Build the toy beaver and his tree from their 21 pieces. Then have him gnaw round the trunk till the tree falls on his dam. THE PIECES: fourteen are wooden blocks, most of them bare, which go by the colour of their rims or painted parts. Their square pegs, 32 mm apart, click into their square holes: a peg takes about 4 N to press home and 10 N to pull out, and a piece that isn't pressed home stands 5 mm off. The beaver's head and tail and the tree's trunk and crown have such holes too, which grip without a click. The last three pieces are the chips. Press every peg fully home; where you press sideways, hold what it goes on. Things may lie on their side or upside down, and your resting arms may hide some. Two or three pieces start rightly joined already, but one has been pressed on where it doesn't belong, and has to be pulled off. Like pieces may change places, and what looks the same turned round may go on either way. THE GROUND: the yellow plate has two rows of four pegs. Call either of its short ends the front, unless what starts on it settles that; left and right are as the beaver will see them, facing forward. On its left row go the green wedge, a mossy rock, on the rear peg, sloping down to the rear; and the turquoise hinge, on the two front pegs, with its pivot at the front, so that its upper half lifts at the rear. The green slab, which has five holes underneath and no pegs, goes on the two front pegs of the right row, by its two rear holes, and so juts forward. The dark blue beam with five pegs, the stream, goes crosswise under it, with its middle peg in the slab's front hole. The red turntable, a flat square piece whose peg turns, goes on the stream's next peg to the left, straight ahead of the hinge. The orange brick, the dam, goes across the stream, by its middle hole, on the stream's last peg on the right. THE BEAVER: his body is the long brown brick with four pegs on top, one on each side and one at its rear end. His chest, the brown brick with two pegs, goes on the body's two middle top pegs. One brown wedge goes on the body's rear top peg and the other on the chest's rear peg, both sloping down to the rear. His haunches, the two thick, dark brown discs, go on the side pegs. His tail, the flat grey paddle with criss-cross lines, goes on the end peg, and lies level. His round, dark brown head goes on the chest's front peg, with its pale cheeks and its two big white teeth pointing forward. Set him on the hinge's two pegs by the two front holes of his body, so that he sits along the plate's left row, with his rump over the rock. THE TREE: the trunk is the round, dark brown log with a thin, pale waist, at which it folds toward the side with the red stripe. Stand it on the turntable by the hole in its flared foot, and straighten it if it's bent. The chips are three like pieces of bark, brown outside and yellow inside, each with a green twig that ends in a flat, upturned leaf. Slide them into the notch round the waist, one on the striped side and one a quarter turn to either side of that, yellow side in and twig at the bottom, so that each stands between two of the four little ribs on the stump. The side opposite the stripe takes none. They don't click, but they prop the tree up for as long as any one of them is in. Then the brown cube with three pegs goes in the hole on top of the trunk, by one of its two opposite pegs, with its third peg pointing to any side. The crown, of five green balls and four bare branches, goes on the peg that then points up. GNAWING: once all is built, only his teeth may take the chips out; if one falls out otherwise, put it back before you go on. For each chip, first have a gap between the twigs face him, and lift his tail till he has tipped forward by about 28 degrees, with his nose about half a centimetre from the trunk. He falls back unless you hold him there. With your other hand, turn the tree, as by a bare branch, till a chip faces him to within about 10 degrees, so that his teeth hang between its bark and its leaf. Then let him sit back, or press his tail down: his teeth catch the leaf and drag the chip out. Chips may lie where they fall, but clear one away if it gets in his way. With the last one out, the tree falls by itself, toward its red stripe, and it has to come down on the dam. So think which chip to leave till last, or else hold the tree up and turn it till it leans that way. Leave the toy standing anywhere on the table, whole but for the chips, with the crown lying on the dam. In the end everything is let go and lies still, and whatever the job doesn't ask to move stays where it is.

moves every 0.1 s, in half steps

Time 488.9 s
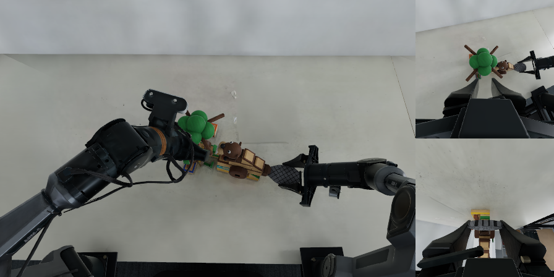C565 R552700313432571519474501404056 L486646315527586543590493458024

L460524514524586539500
L460524514523580536500
L468522512520568530500
L473520510518558524500
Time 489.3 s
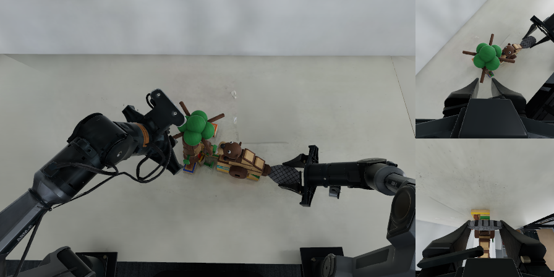C565 R552700313432571519474501404056 L479650317528587541563516424024

L483516506512542516500
L488512505507530511500
L495508501504516505500
L500506500502508501500
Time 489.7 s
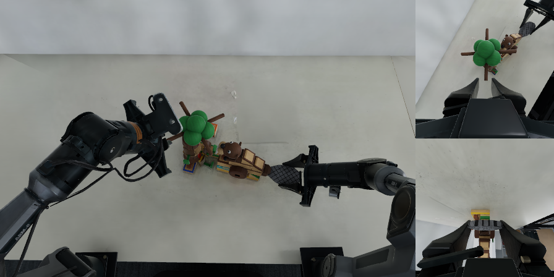C565 R552700313432571519474501404056 L476651318529587540548523416024

L503504499
L503504499
L503504499
L503504499
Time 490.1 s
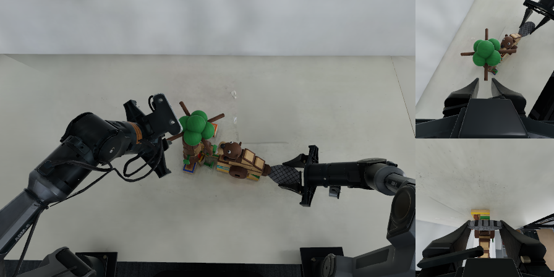C565 R552700313432571519474501404056 L476651318529587540548523415024

hold
hold
hold
hold
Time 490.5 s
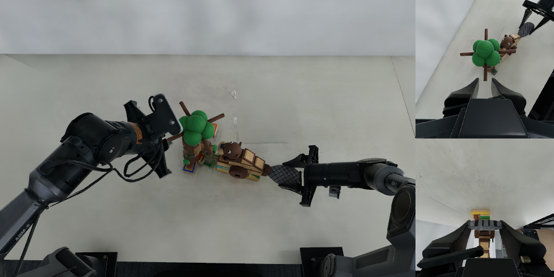C565 R552700313432571519474501404056 L476651318530587540548523415024

hold
R498494499499498497500 L502506501
R496488500500498493500 L503512502
R493472500496498486500 L508518507
R491458504496498479500 L508524509
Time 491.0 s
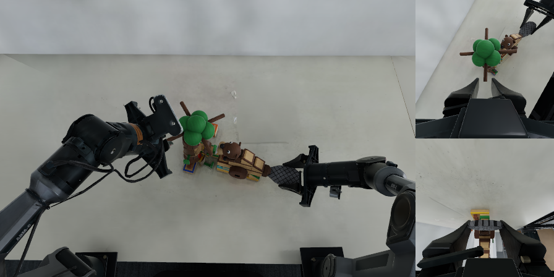C565 R552698312435574518473499404056 L477653318530586541548523415024

R486444508497498473500 L511530513
R483436509496498470500 L514538515
R478432510496498470500 L514538515
R473432510495498469500 L513536514
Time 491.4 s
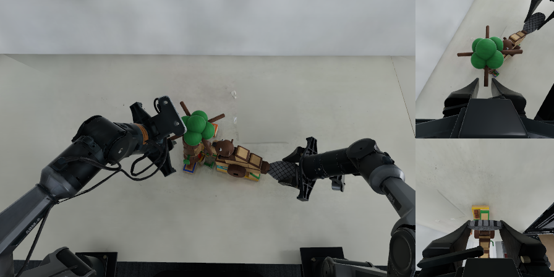C565 R550690313449585513474500404056 L478657321530586541548523416024

R471434511495498472500 L512528511
R469436510496500475500 L511524509
R472448509498500483500 L509518505
R474456508502500489500 L506512501
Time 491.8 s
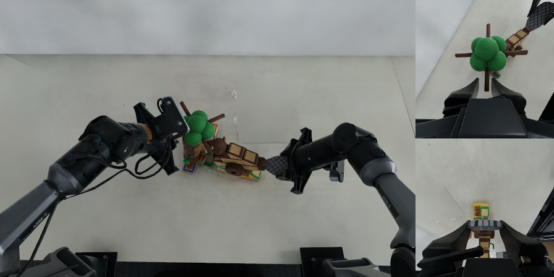C565 R547683314463592509474499403056 L479660322530586541548523416024

R480468507 L505510499
R483474506 L505508499
R485478505 L505508499
R485480505 L504508498
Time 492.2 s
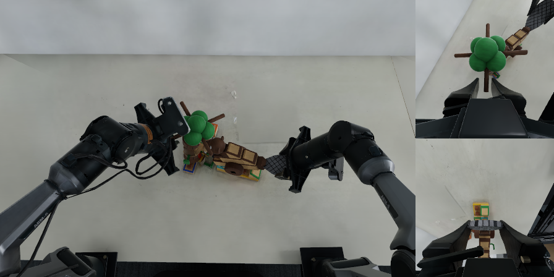C565 R547682314465593509474499404056 L479660322530586541548523415024

R485480505505498503500 L503506499
R485480505505498503500 L501504498
R487482506 L500502500
R491488504
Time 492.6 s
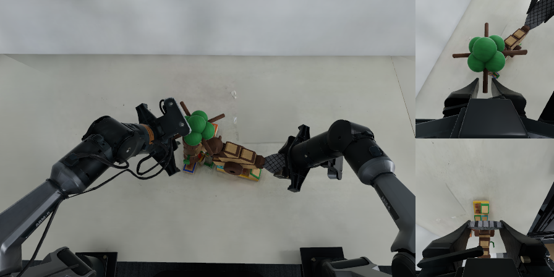C565 R545681314464593510474500404056 L480661322530586540548523415024

R494492503
R496496502
R498498503
hold
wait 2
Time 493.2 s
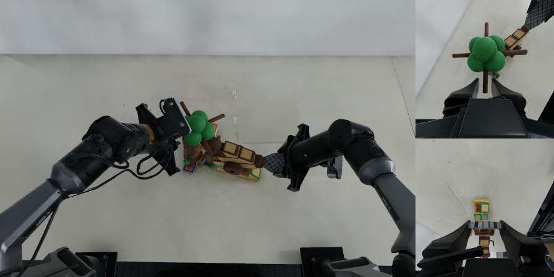C565 R545680314464593510474501403056 L480661322530587540548523415024

L496500502500502500486
L491500504502502501486
L496500500499496497493
L503500495496490495500
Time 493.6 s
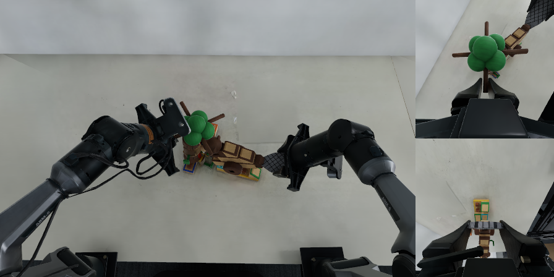C565 R545680314464593510474501403056 L479661322530587540548523415011

L510498490490474485500
L515498486485458478500
L522498482478440471500
L527496481474428464500
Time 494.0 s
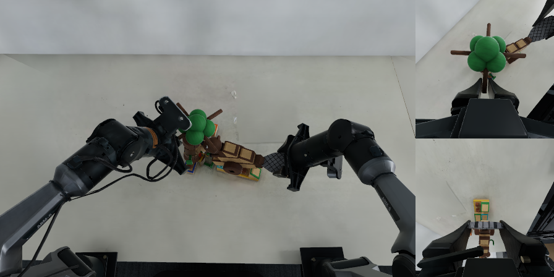C565 R545680314464593510474501403056 L482661320530587539570508429011

L532494484470418460500
L537494487469410457500
L542494494468406456500
L547492499467404453500
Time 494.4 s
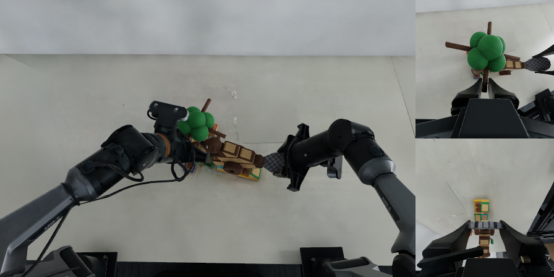C565 R545680314464593510474501403056 L488662317530587539594480474011

L544490507468410456500
L542490511469414457500
L538490515474422462500
L536490518476428465500
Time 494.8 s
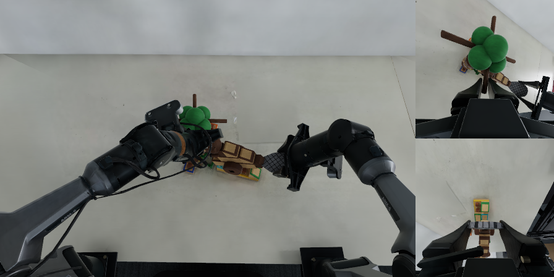C565 R545679314463593510474501403056 L495661319530587539588459525011

L528490519479440472500
L524492518482448476500
L515492513487462483500
L510492510491474488500
